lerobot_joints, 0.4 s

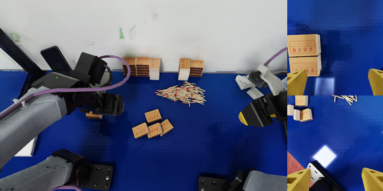R joints -26 82 63 -86 -26 -59, 192 -243 147, -1 50 -86, 49 -75 -44, 61. L joints -15 64 38 -47 -1 -15, 213 177 78, 29 -5 -96, 0 -100 5, 75. Camera -12 -13 619, 45 11 -89, 11 -99 -7
{"right_j1.pos": -26.2, "right_j2.pos": 81.9, "right_j3.pos": 63.3, "right_j4.pos": -86.1, "right_j5.pos": -26.4, "right_j6.pos": -59.1, "right_grip.pos": 66, "left_j1.pos": -15.1, "left_j2.pos": 64.3, "left_j3.pos": 38.2, "left_j4.pos": -47.3, "left_j5.pos": -1.5, "left_j6.pos": -15.0, "left_grip.pos": 81}

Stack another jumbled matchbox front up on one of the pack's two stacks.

{"right_j1.pos": -26.2, "right_j2.pos": 81.9, "right_j3.pos": 63.3, "right_j4.pos": -86.1, "right_j5.pos": -26.4, "right_j6.pos": -59.1, "right_grip.pos": 66, "left_j1.pos": -43.1, "left_j2.pos": 81.1, "left_j3.pos": 52.0, "left_j4.pos": -48.9, "left_j5.pos": -4.3, "left_j6.pos": -62.2, "left_grip.pos": 81}
